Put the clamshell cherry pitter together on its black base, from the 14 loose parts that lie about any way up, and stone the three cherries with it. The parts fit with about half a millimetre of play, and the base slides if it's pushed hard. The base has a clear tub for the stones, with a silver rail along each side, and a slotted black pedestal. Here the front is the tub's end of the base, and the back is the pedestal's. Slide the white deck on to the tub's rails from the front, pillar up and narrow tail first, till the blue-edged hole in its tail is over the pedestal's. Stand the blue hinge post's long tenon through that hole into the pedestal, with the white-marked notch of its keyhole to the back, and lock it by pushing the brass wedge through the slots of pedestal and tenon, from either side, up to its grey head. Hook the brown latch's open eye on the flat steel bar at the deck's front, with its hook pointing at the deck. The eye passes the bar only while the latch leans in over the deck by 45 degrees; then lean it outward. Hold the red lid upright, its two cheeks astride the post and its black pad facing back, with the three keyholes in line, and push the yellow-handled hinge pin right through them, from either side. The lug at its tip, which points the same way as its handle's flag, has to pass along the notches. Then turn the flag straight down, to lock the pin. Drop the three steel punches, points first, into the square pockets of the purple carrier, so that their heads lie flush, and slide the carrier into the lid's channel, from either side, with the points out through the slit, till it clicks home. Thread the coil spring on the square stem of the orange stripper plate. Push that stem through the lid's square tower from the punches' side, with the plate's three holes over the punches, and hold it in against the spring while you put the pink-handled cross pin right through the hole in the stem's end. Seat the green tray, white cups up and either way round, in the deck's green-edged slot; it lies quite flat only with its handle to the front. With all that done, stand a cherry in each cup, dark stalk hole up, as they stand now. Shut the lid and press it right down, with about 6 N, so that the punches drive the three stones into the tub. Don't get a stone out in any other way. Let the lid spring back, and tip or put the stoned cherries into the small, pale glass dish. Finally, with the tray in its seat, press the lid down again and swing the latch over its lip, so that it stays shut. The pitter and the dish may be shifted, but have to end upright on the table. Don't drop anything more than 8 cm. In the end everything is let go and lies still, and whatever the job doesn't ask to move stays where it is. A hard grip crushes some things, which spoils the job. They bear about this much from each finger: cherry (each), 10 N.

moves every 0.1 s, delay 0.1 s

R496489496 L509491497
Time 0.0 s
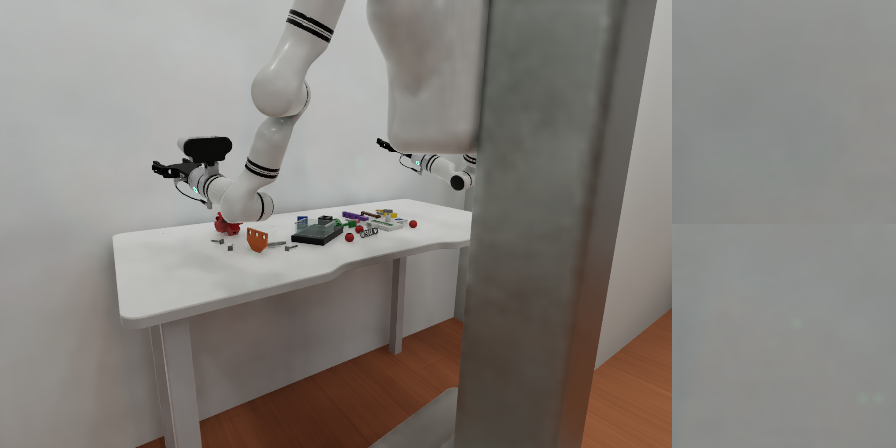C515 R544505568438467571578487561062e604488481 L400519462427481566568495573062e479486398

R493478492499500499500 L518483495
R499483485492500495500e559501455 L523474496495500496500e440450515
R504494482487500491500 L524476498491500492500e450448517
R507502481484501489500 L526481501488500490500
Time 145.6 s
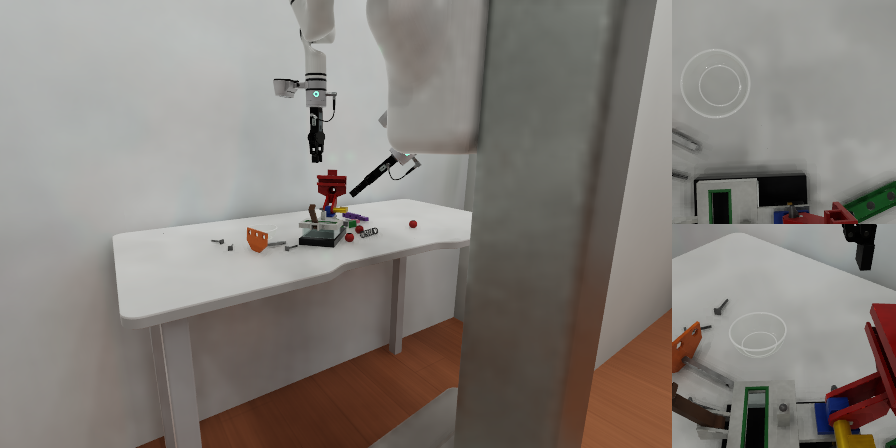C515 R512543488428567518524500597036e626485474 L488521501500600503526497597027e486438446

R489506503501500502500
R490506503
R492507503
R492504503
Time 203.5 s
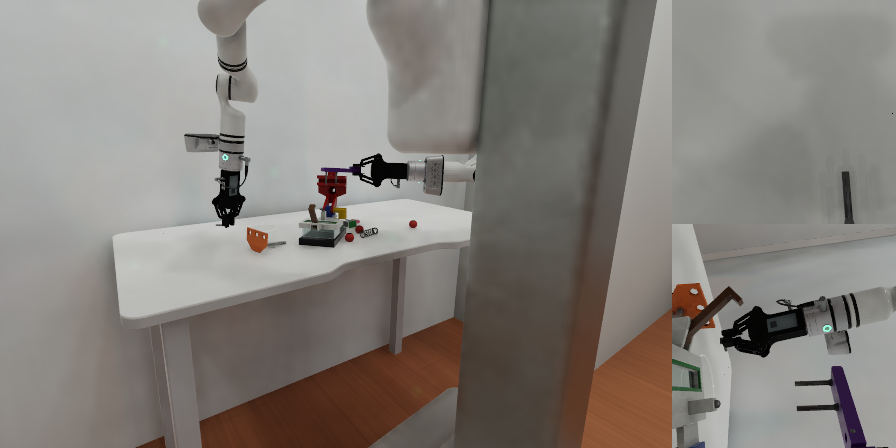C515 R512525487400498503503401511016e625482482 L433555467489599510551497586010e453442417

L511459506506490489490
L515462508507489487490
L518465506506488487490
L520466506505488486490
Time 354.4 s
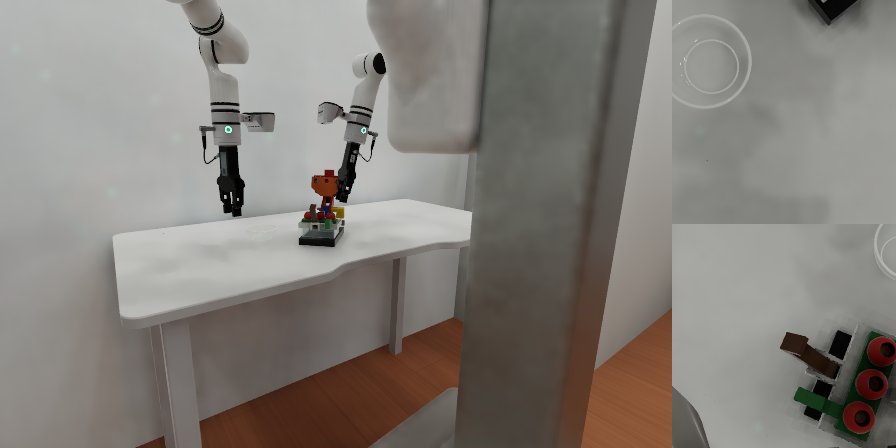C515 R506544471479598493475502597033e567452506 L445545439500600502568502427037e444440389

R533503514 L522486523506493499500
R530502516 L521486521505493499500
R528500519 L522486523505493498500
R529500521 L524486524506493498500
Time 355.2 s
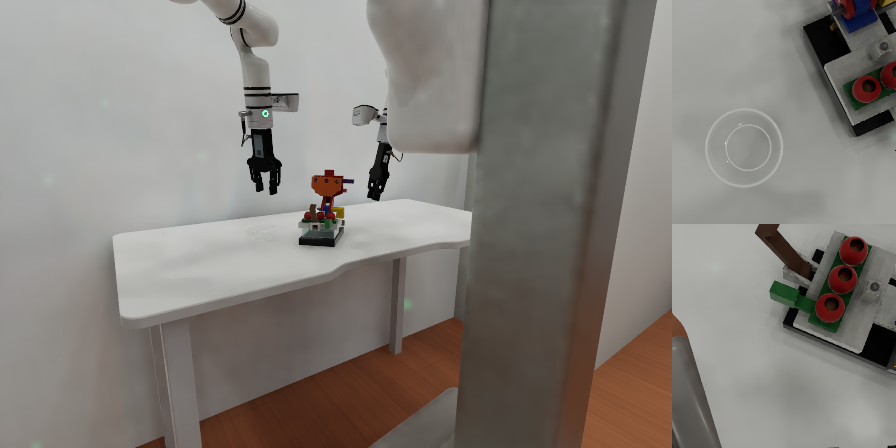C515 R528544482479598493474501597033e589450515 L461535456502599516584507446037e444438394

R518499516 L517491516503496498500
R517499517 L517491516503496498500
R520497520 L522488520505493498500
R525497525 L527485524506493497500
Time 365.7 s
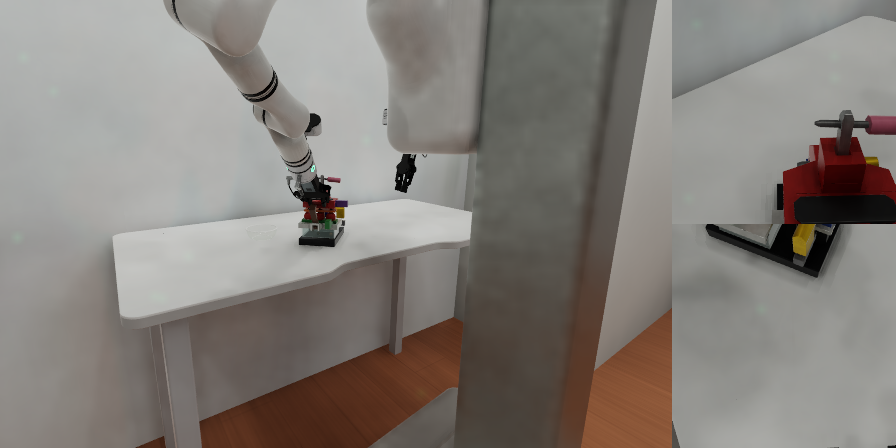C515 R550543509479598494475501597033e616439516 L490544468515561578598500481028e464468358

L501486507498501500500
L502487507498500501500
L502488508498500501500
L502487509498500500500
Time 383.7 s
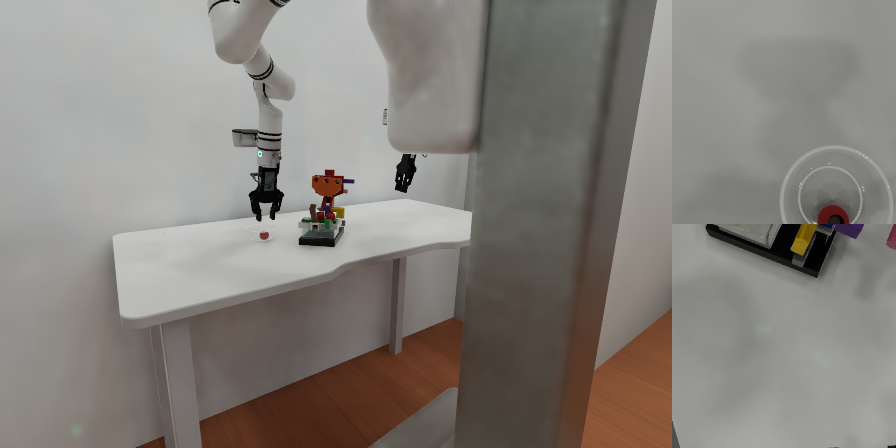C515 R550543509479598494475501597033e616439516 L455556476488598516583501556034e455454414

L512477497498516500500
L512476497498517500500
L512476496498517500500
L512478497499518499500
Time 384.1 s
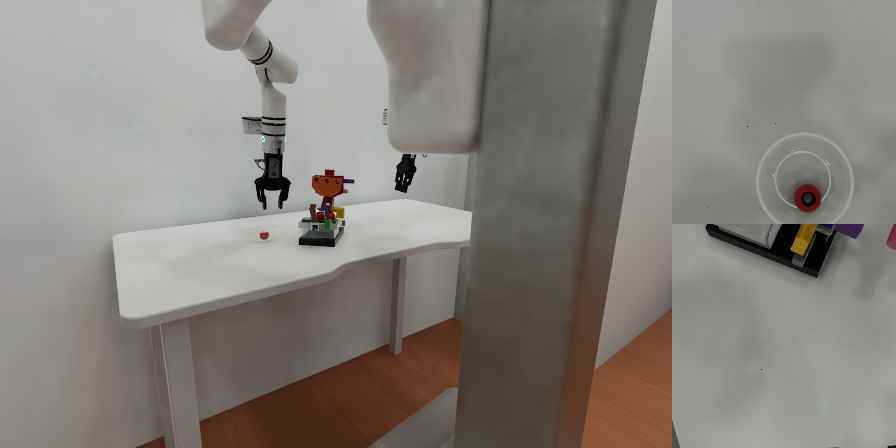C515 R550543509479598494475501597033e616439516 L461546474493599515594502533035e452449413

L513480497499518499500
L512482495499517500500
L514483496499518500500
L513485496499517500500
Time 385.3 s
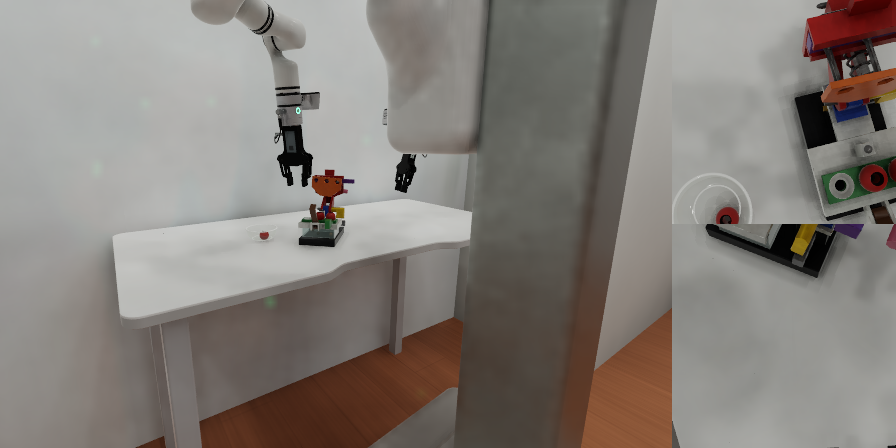C515 R550543509479598494475501597033e616439516 L478533469508599513589499454035e449440412

L515501495501518499500
L515504495501517499500
L516507495501516498500
L511505496500510498500
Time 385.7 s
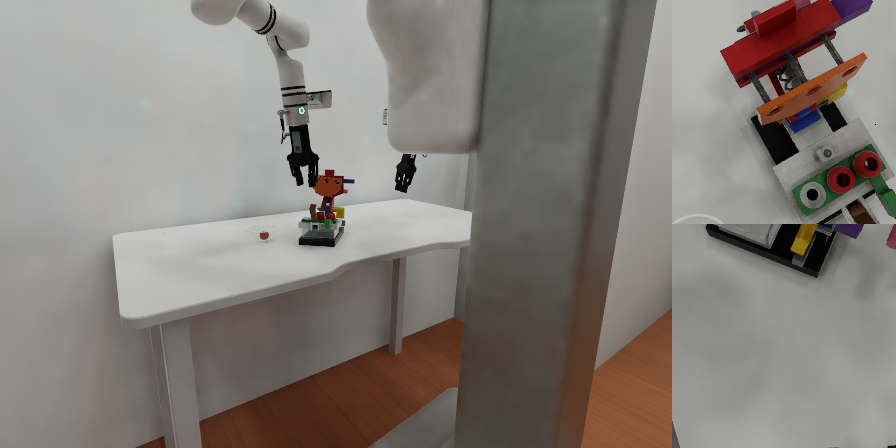C515 R550543509479598494475501597033e616439516 L484534468512599512573500432035e449440412

L509505496500508499500
L508506497501509499500
L509506497501508499500
L508506497500507499500
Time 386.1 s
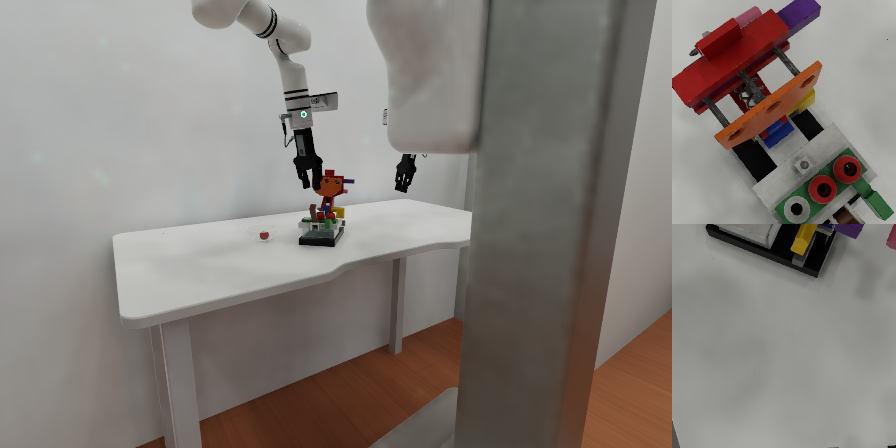C515 R550543509479598494475501597033e616439516 L486535467514598512566500425035e449442412

L506504498500505499500
L505504498500504499500
L505505498500506500500
L506506498500506500500
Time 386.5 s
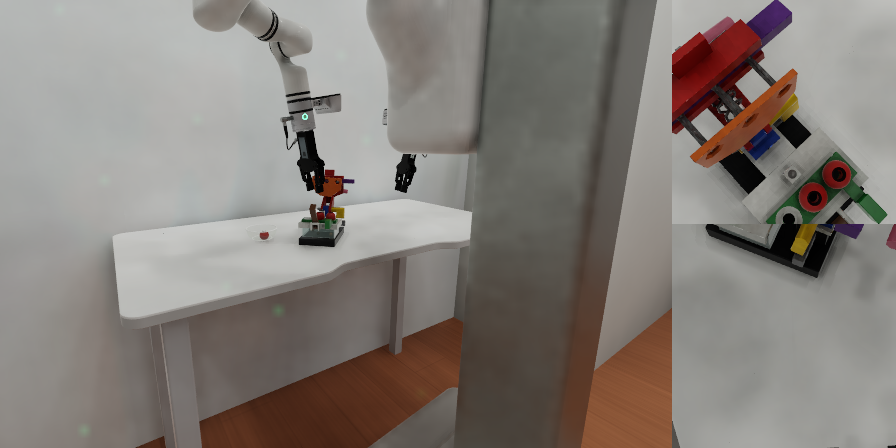C515 R550543509479598494475501597033e616439516 L489537466516598511558500419035e450443412

L504503499501503499500
L502501500
hold
hold
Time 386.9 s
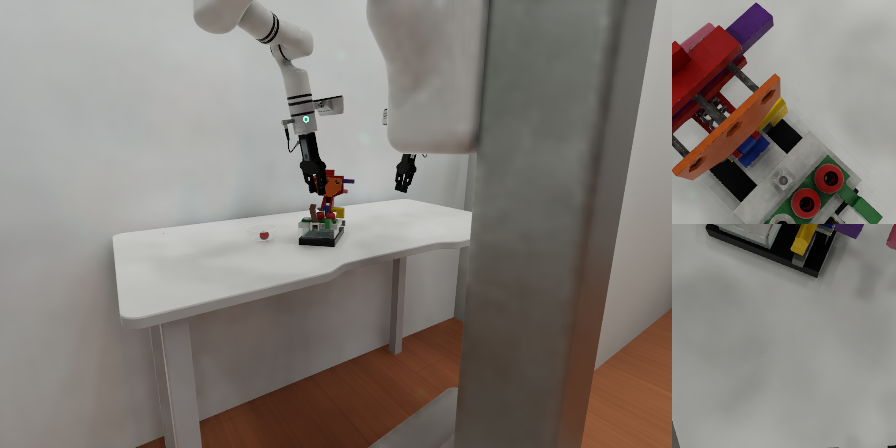C515 R550543509479598494475501597033e616439516 L490538466517598511556500417035e450444413

hold
L508508506
L516516511
L521521511
L519520510
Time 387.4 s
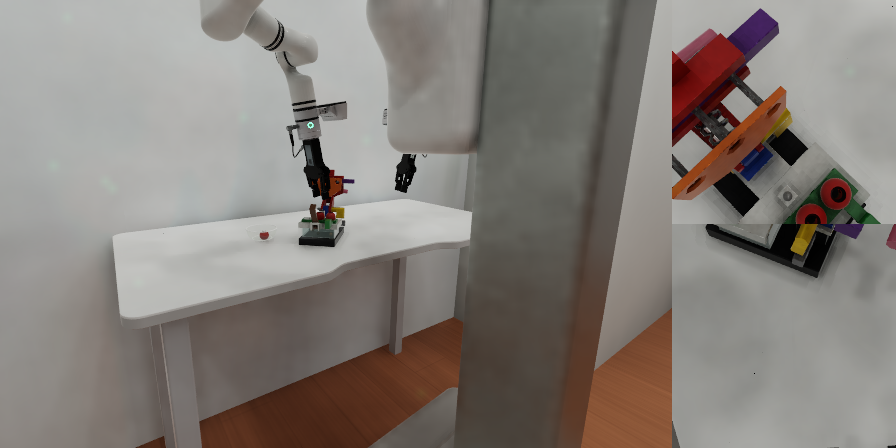C515 R550543509479598494475501597033e616439516 L493542468516598511557500418035e452446415

L513513506
L508512503
L504514502
L503510500
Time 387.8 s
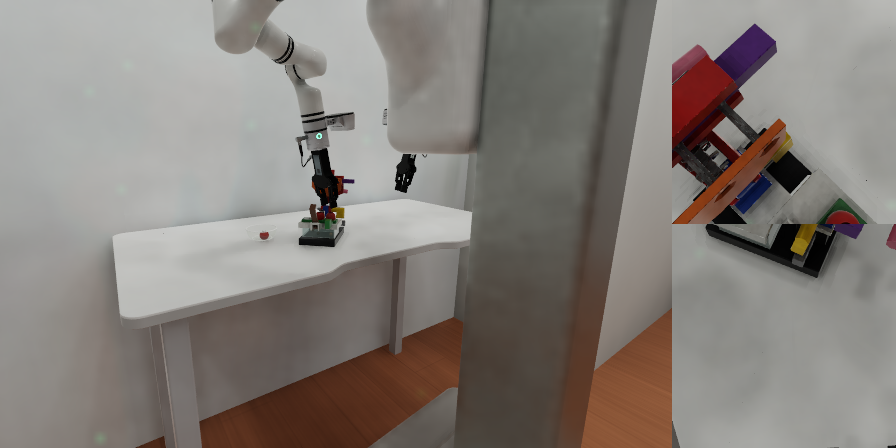C515 R550543509479598494475501597033e616439516 L497548471517598512556500417035e456451419

L503508500
L502509500
L502509499
L503508499
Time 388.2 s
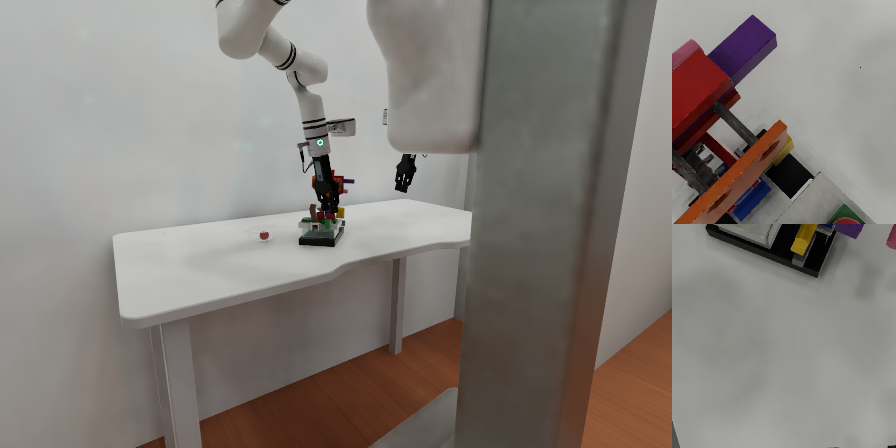C515 R550543509479598494475501597033e616439516 L497551472517598512556500417035e457453419

L502508500
L502508500
L502507499
L502506499
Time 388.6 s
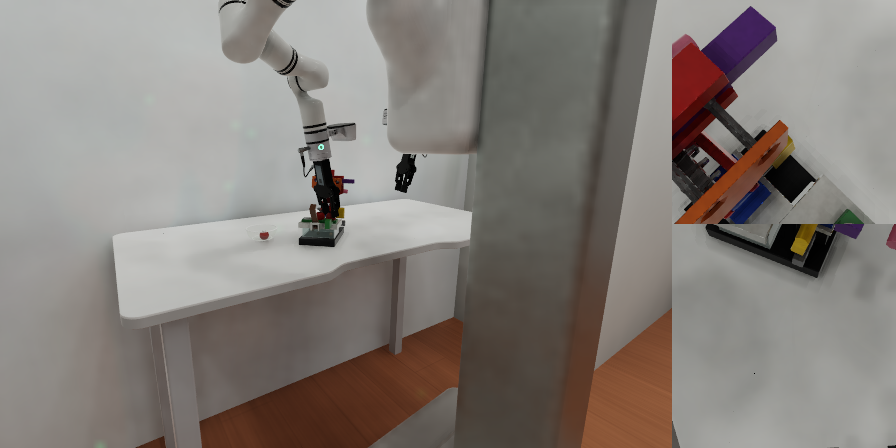C515 R550543509479598494475501597033e616439516 L498553472517598512556500417035e458454419

L501504499499500500494
L501503499499500500494
L501502499500501500490
L501501499500501501493
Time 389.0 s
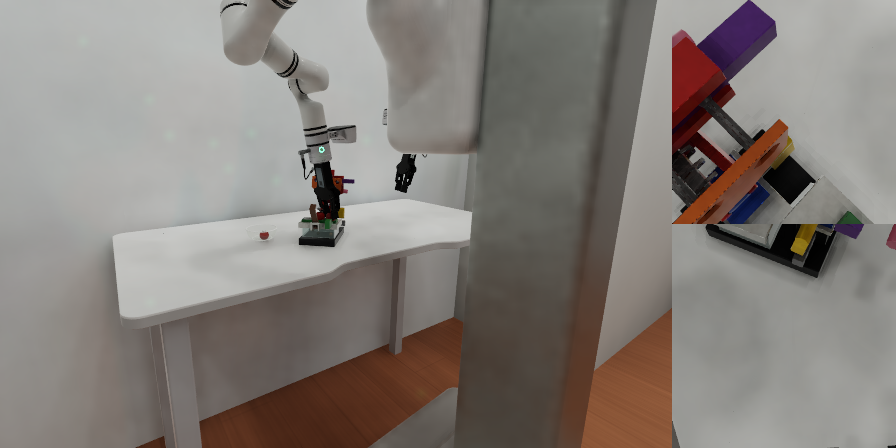C515 R550543509479598494475501597033e616439516 L498554472517598511556500417029e459455420

hold
hold
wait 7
L500490500
L499480500
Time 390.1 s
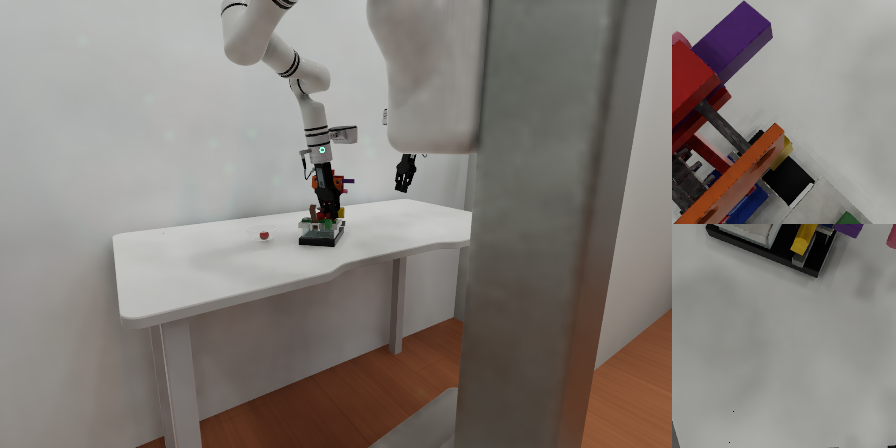C515 R550543509479598494475501597033e616439516 L499554471516598510556499417025e458454420

L488474506501494500500
L478474509501489500500
L469478510501486500500
L466481511501485500500
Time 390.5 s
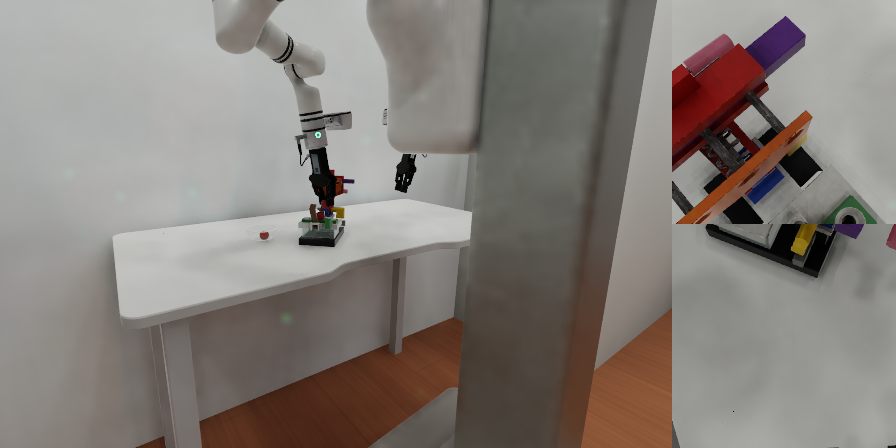C515 R550543509479598494475501597033e616439516 L494545473516598512564499423025e455450419

L472488508500488501500
L471493509500486501500
L468495511501483500500
L473496509501488500500
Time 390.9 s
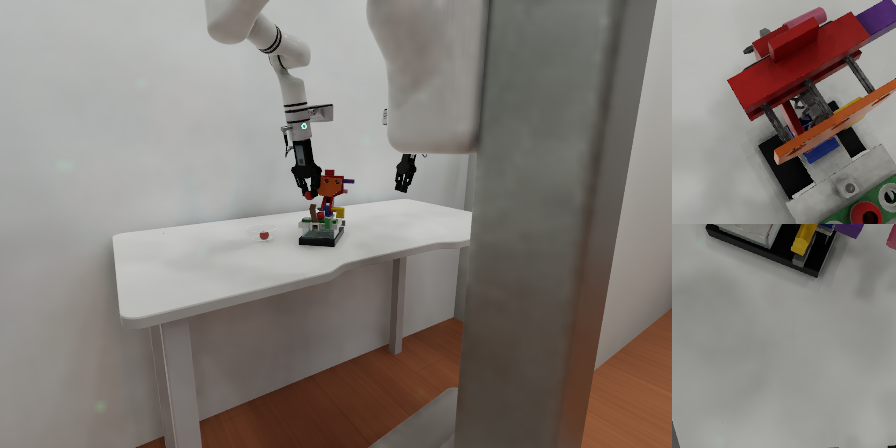C515 R550543509479598494475501597033e616439516 L482541476512598515578500437025e453447416

L475502508501488500500
L470507511501484500500
L474507508501488500500
L478510508501489500500
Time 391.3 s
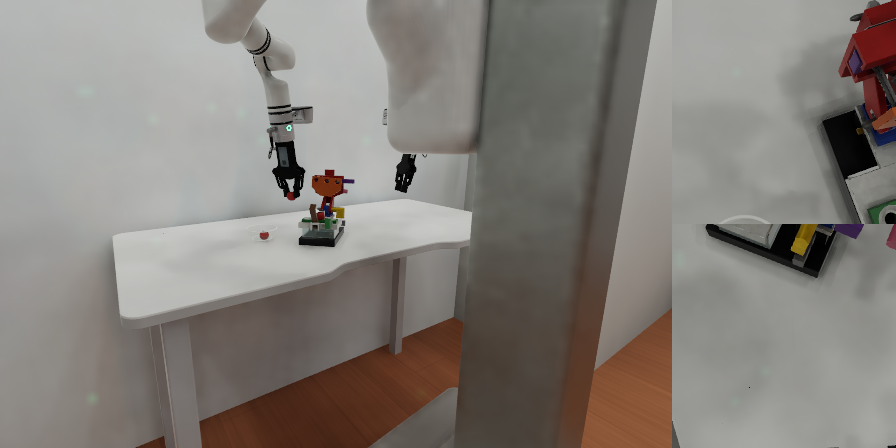C515 R550543509479598494475501597033e616439516 L469543479508598518589501455025e453447415

L475516510501486499500
L476517508501487499500
L481517507501489499500
L484517507501491500500
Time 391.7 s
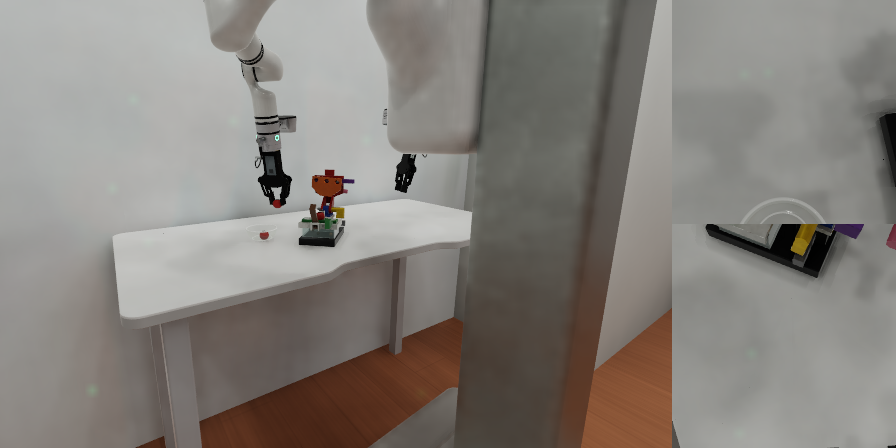C515 R550543509479598494475501597033e616439516 L460549482505598520596501471025e454451416

L486515506500492500500
L490512505500494499500
L493508506501495499500
L495506505501496500500
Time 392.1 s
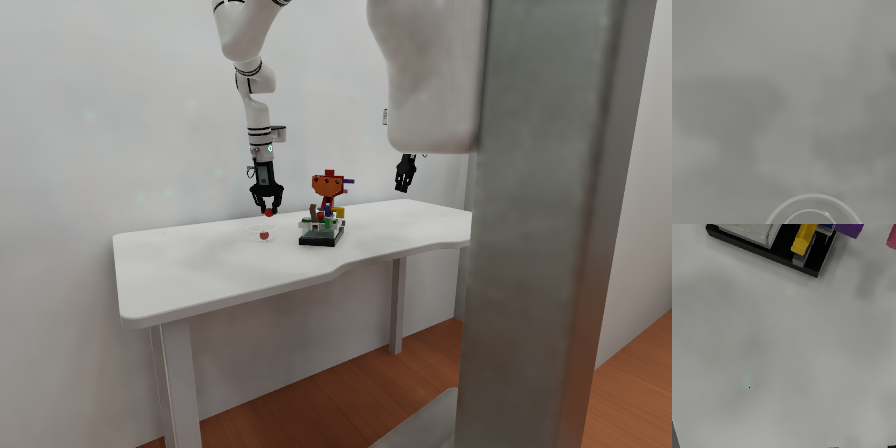C515 R550543509479598494475501597033e616439516 L455555483504598520598501479025e457454418

L495505504501497500500
L495505504
L495505504501497500500
L496504504501497500500
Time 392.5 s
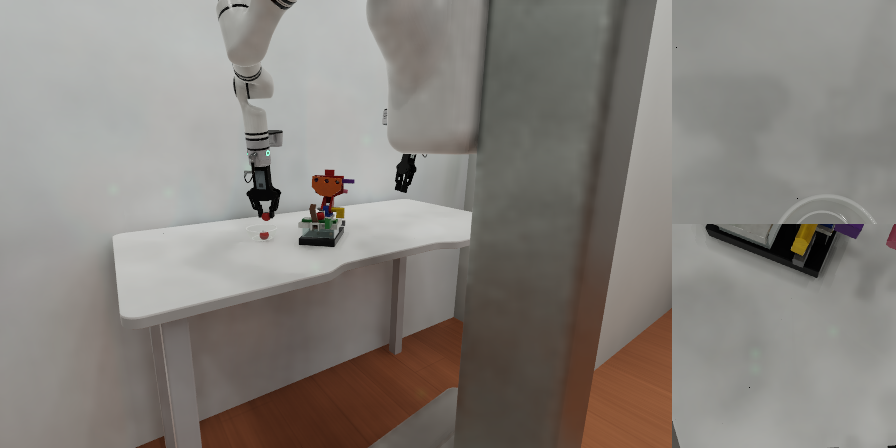C515 R550543509479598494475501597033e616439516 L453558484503598520599501483025e459456419

L496504504501497500500
L496503504
L499501504
L500499503
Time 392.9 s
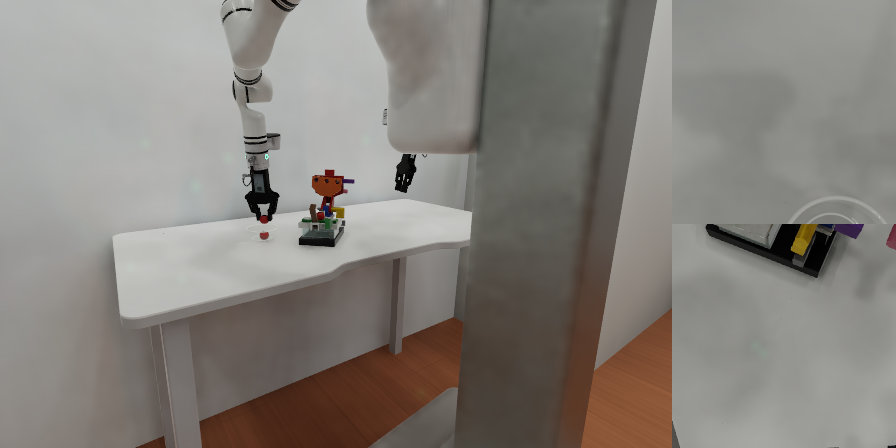C515 R550543509479598494475501597033e616439516 L452559484502598520599501485025e460457420

L500498503
L499498503
L499498502
L499499501
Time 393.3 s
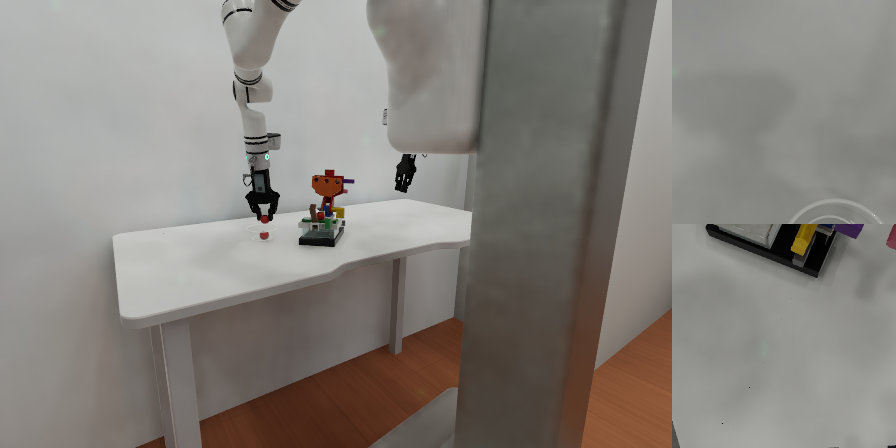C515 R550543509479598494475501597033e616439516 L452559485502598520599501485025e460457420

hold
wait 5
L500504501
L500508501
L502509500
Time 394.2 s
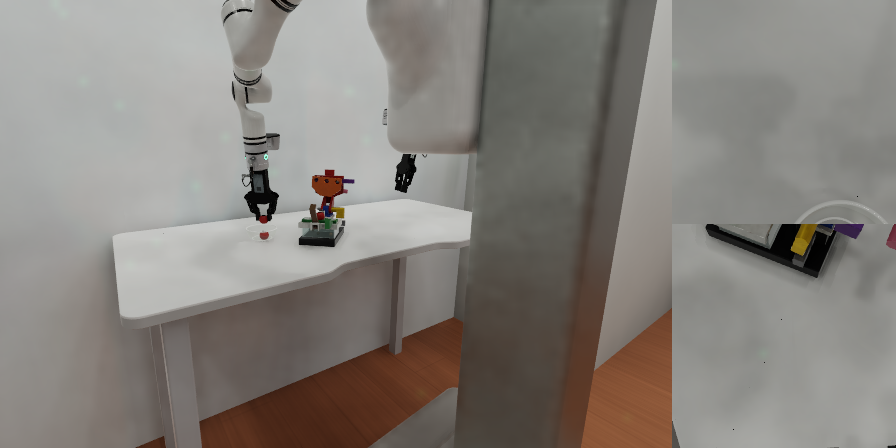C515 R550543509479598494475501597033e616439516 L451560485502598521599501486025e460457420

L503508501
L502506501
L503506501
L503507502
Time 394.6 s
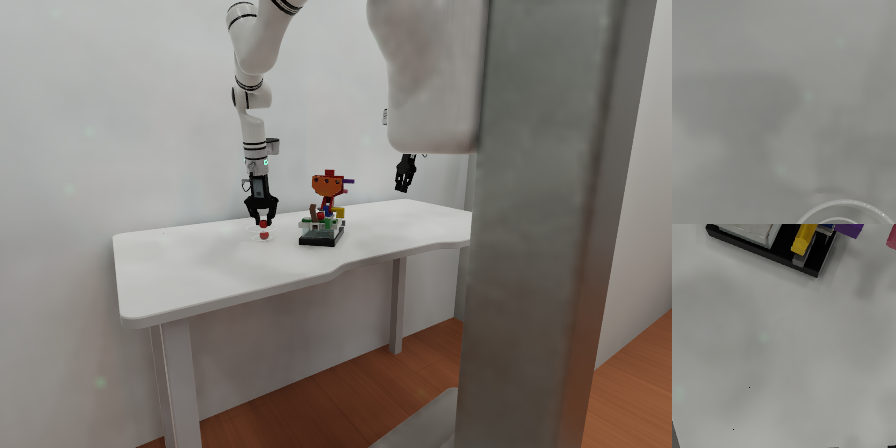C515 R550543509479598494475501597033e616439516 L451563485502598521599501486025e462459421

L503505501
L503502501
L502501501
L502500501
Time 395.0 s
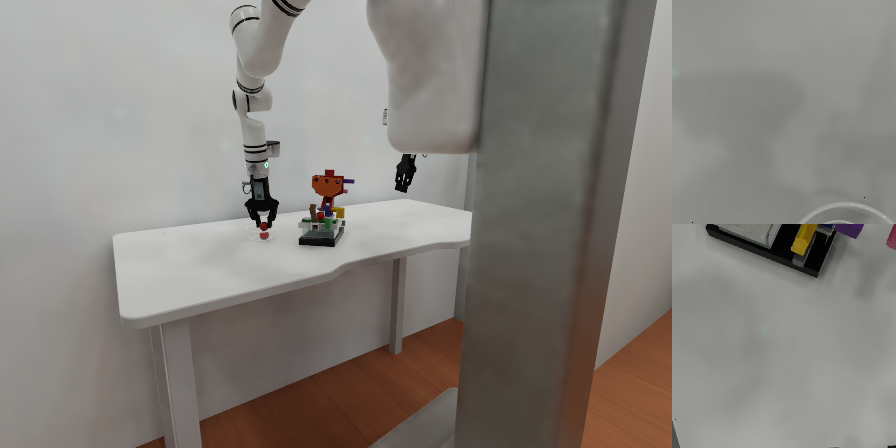C515 R550543509479598494475501597033e616439516 L451564485502598521599501486025e463460422

L502500501
hold
hold
hold
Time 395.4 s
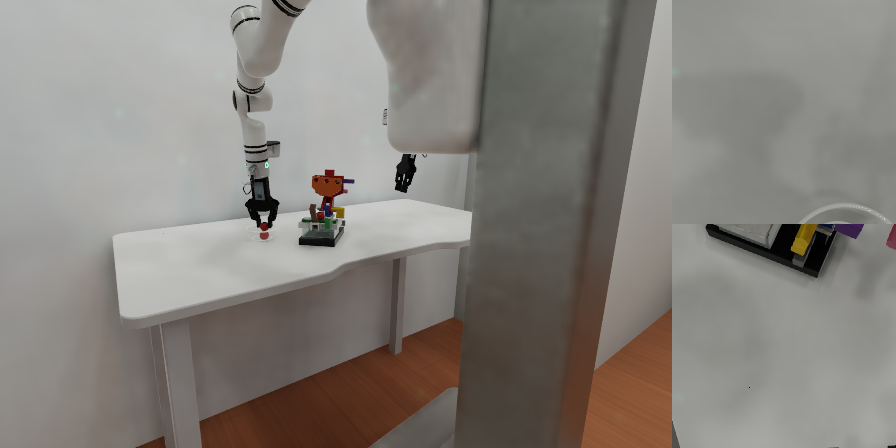C515 R550543509479598494475501597033e616439516 L452564485502598521599501486025e463460422

hold
L500500500500500500505
L500500500500500500505
hold
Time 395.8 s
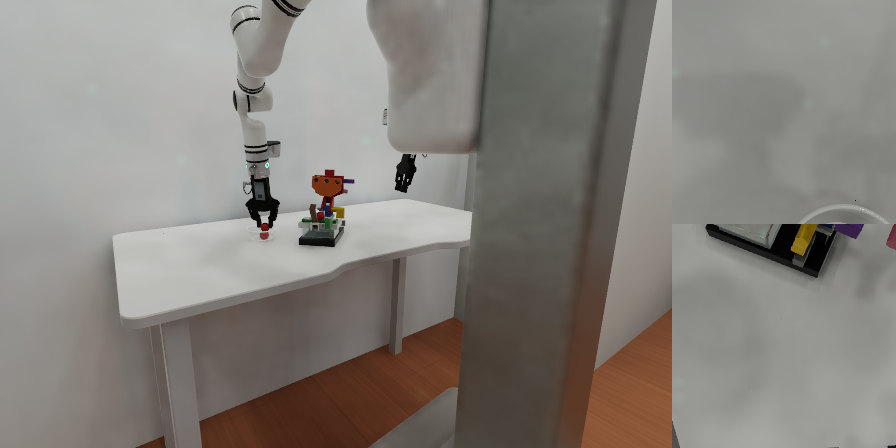C515 R550543509479598494475501597033e616439516 L452564485502598521599501486029e463460422

hold
hold
hold
L500493498
L499486497
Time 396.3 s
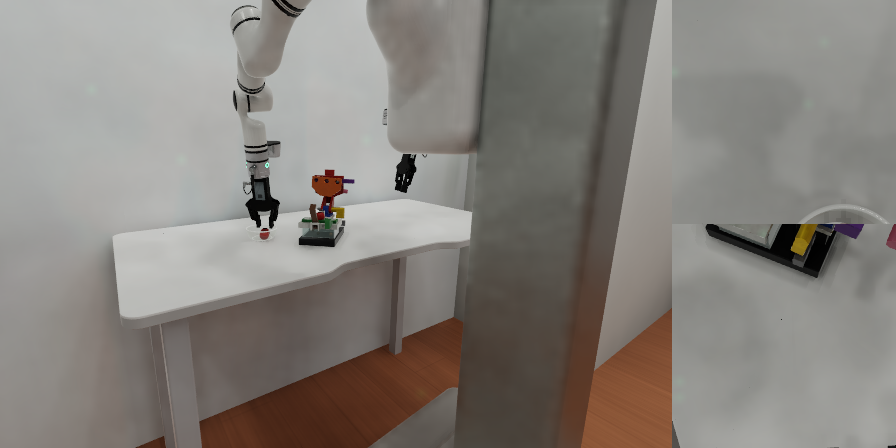C515 R550543509479598494475501597033e616439516 L453563486503598521599500486029e462459421

L495480494
L494477492
L495486494
L494496496
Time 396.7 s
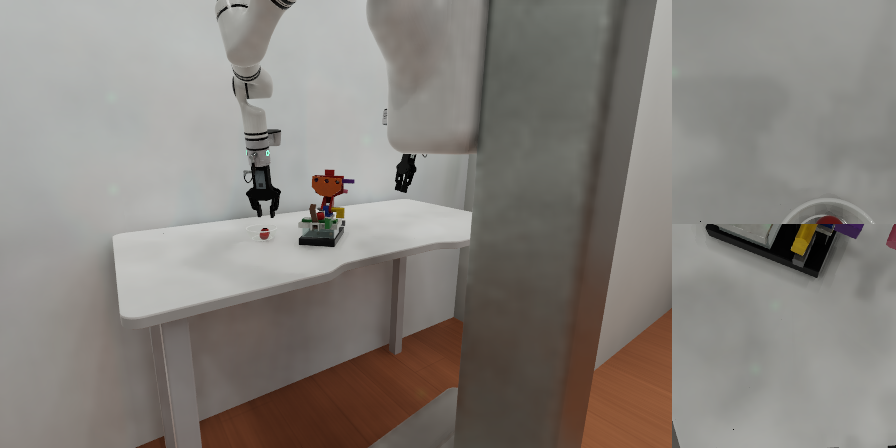C515 R550543509479598494475501597033e616439516 L453556484503598522599500486029e458456418

L497501497
L498501498
L499500498
L499500498
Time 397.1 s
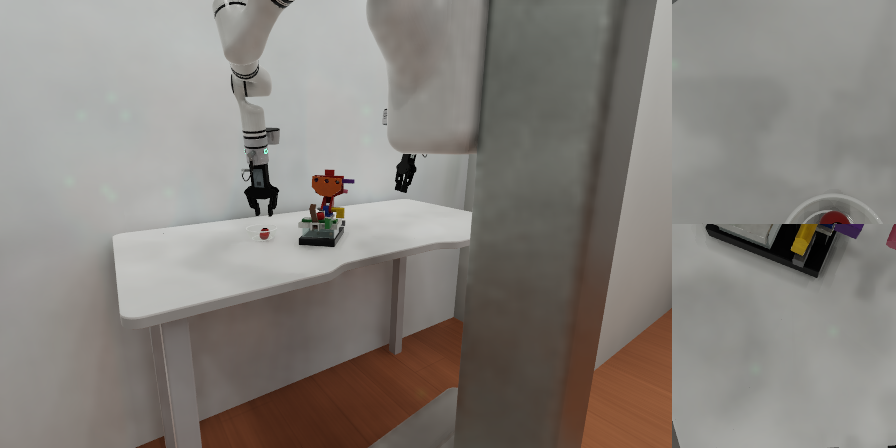C515 R550543509479598494475501597033e616439516 L452556484502598521599501486029e457455417

L499500498
L499501498
hold
hold
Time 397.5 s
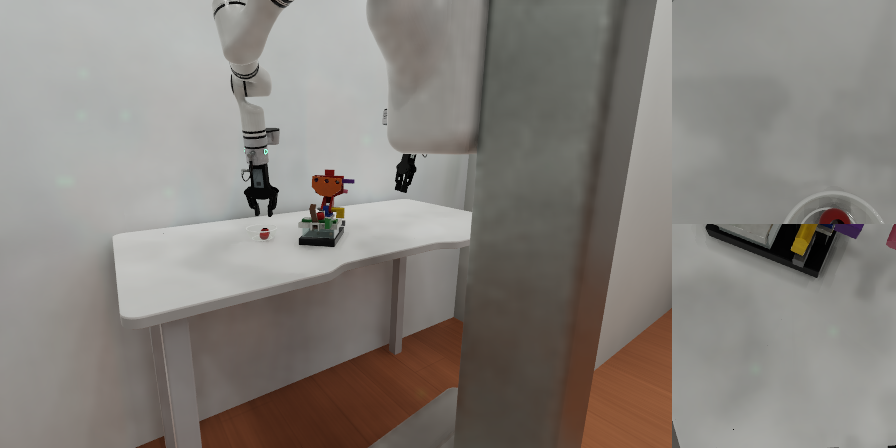C515 R550543509479598494475501597033e616439516 L452556483502598521599501486029e456455416

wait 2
L505493496501502499506
L510485493501503499506
L516477486502505499500
L521472483504507499500
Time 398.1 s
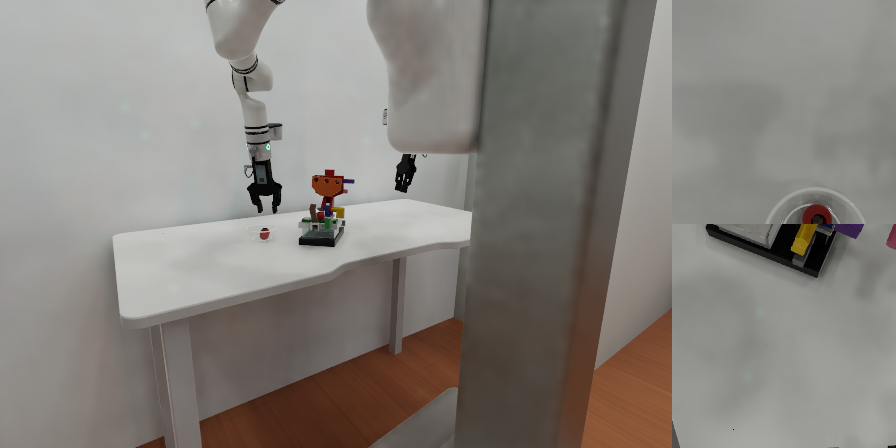C515 R550543509479598494475501597033e616439516 L457550481505597523598499481035e453452411

L524471478504508499500
L525472476504508499500
L525477478505507499500
L522482480505507499500
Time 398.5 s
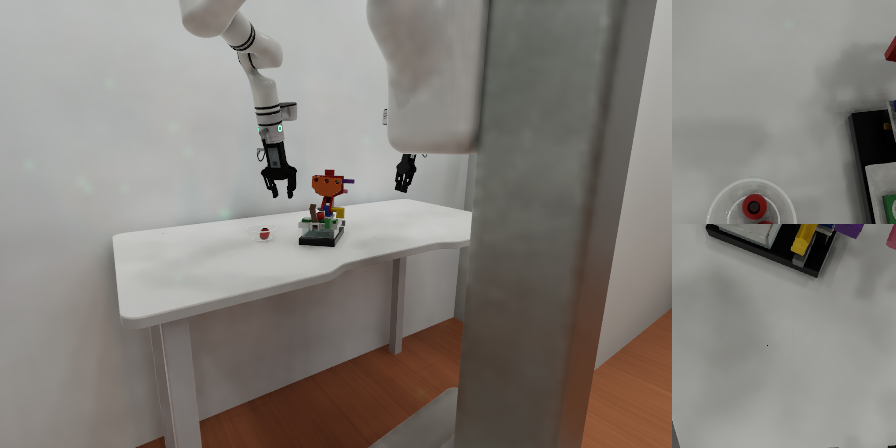C515 R550543509479598494475501597033e616439516 L468540473510596528596499471035e447447401

L519486484504506499500
L517489487504505499500
L516493488504505499500
L514495489503503499500
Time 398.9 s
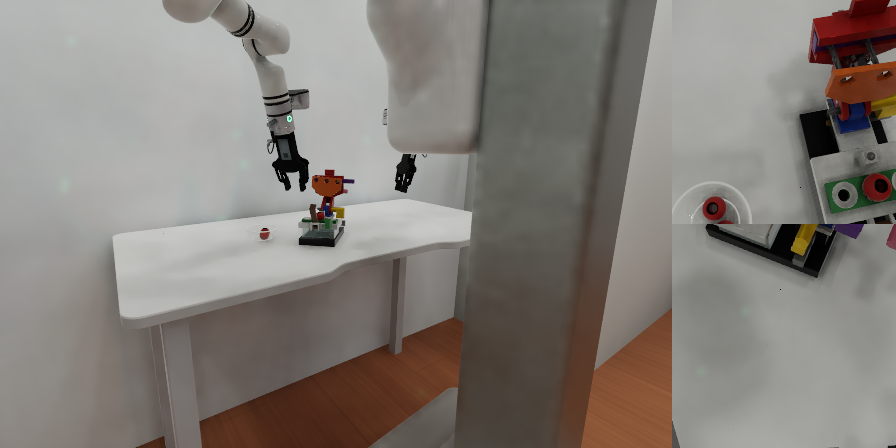C515 R550543509479598494475501597033e616439516 L478535466514593533592499462035e445445392

L511496492502502500500
L509496495502503500500
L507498496
L506499496501501500500
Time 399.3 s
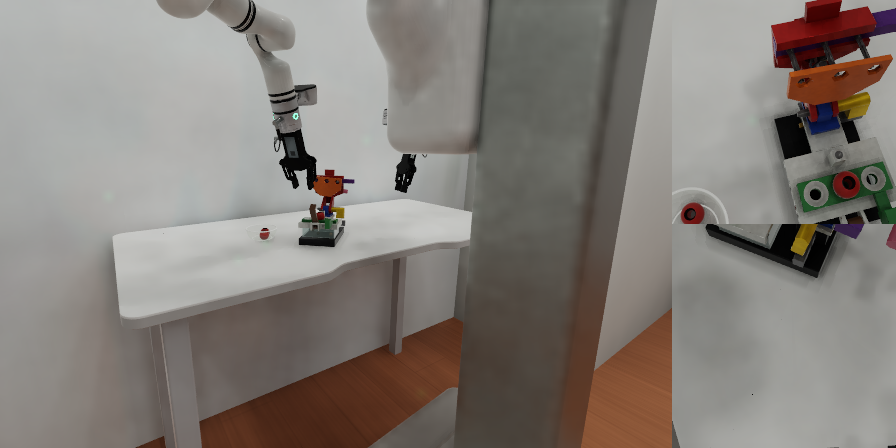C515 R550543509479598494475501597033e616439516 L481534463516593534591500459035e445445389

L506500496501502500500
L506500495
L506499496501502499500
L506499496
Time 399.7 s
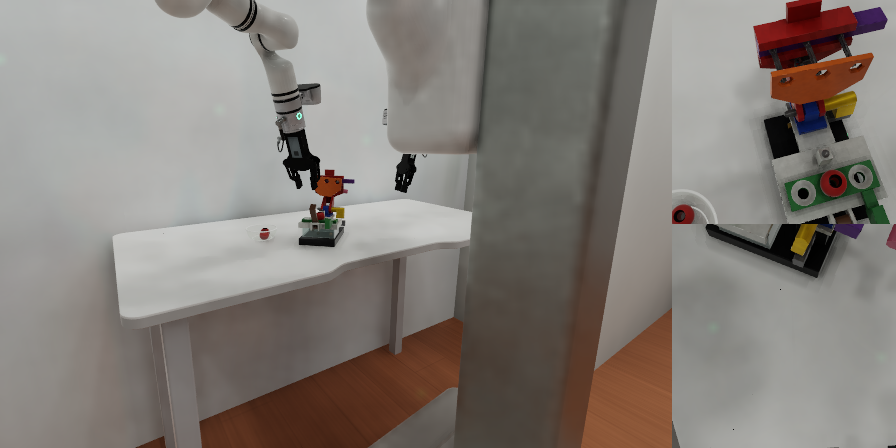C515 R550543509479598494475501597033e616439516 L484533462517592535590500457035e445445388

L502500498
hold
hold
hold
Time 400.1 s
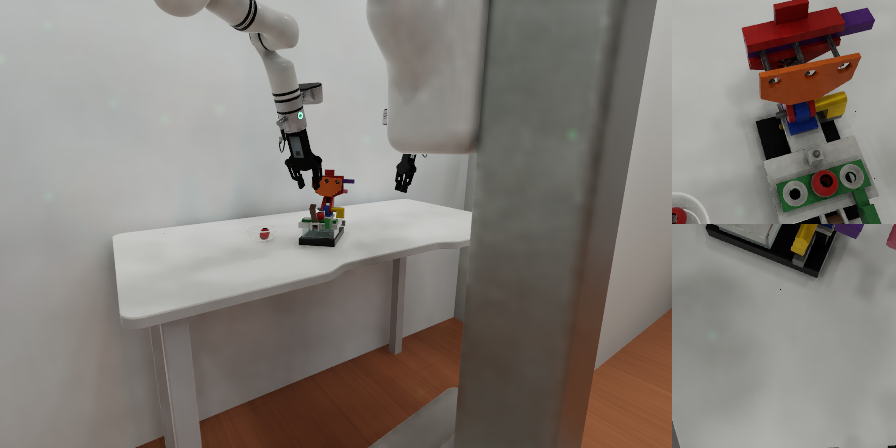C515 R550543509479598494475501597033e616439516 L485533461517592535590500456035e445446388

L503509508
L507518515
L514522521
L515522522
L512515516
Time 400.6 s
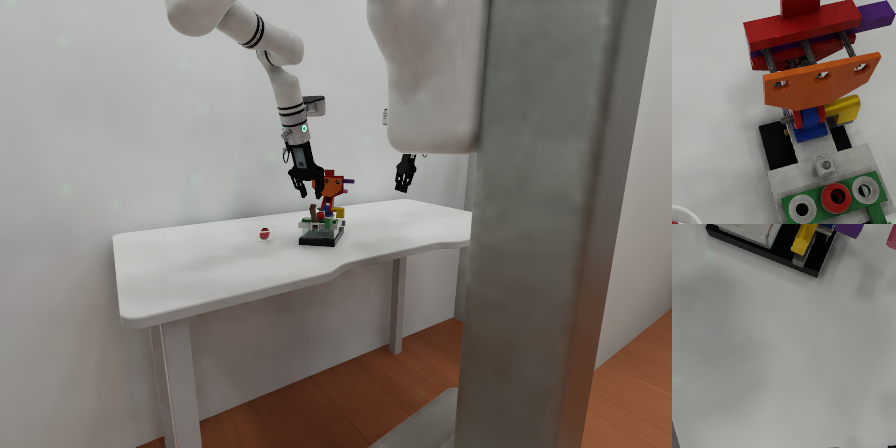C515 R550543509479598494475501597033e616439516 L487542467517592535590500457035e447452393

L510514512
L507515511
L506511507
L506509506
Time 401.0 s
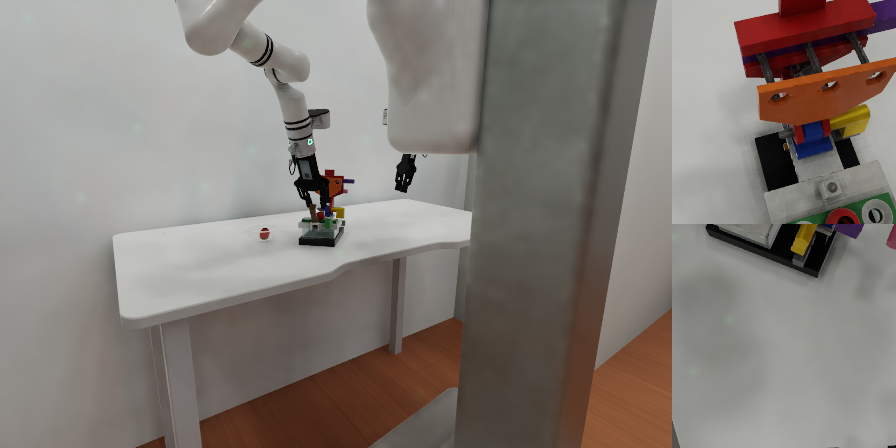C515 R550543509479598494475501597033e616439516 L489547471517592535590500457035e450456397

L505510506
L504509505
L504507505
L503506504
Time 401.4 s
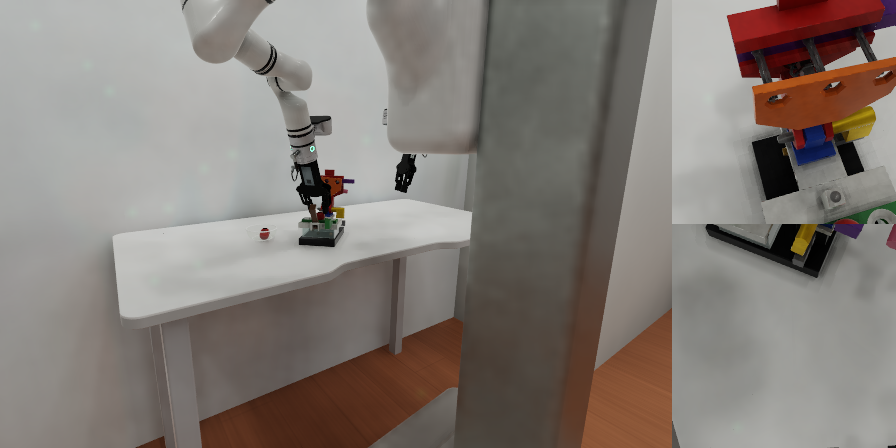C515 R550543509479598494475501597033e616439516 L490551472517592535590500457035e451459399

L504506504
L503505504
L503504503
L503503503
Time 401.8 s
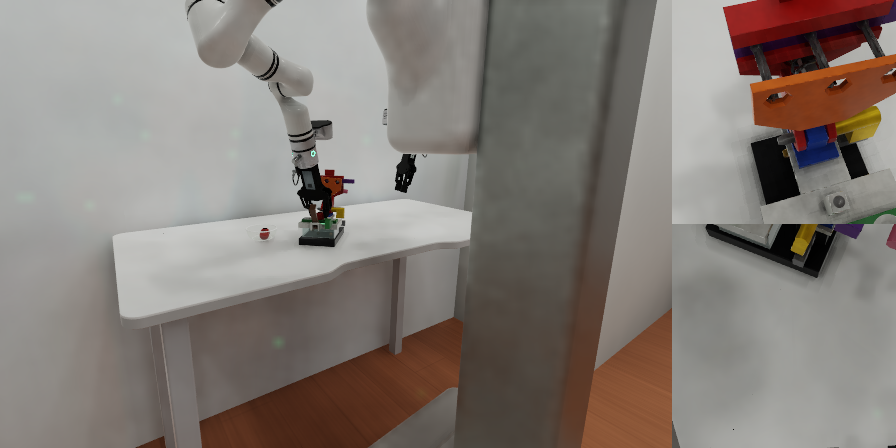C515 R550543509479598494475501597033e616439516 L490554473517592535590500457035e452460399

L503502502501500500494
L502501502501500500494
L503501500500501500490
L503500500500501500493
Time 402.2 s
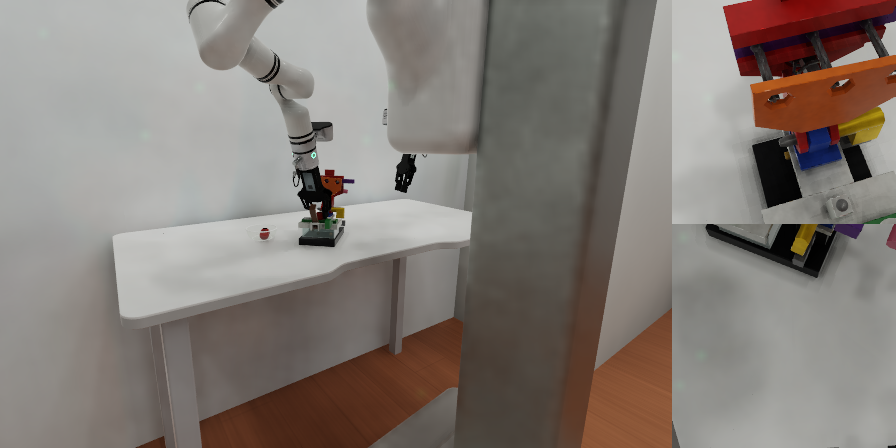C515 R550543509479598494475501597033e616439516 L491554474517592536590500456027e453461400

L502500501
hold
hold
hold
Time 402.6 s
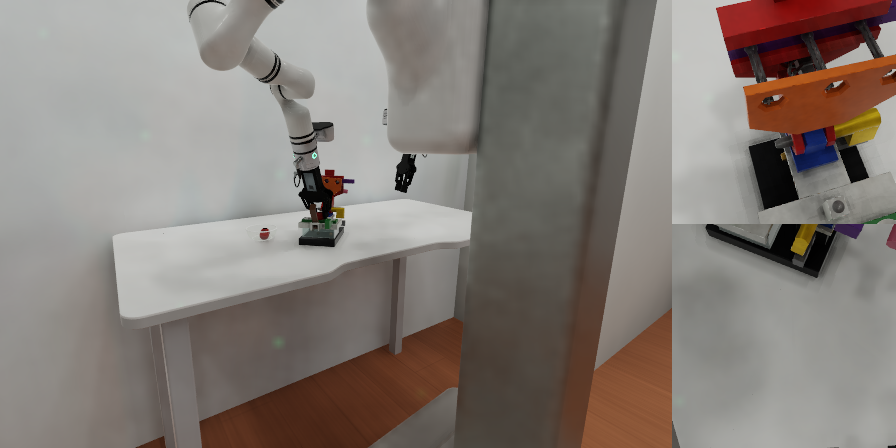C515 R550543509479598494475501597033e616439516 L491554474517592536590500456025e453461400

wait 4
L500490500
L499481500
L484480504501499500500
L469486505500497500500
